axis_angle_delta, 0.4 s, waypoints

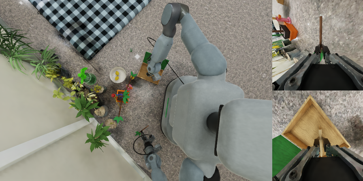R 196 -282 48, 0 0 -100, 81 59 0, 11. L 205 245 111, 33 -41 -85, -58 61 -53, 7. Camera 286 -44 1251, 2 -6 -100, -99 -15 -1

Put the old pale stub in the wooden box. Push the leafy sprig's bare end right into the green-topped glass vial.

right position: 0.0 0.1 -2.5; rotation: 0.03 0.02 -1.00 0.8; gripper: 0.0
left position: 3.1 -4.6 0.4; rotation: -0.70 -0.69 0.19 6.5; gripper: 0.0
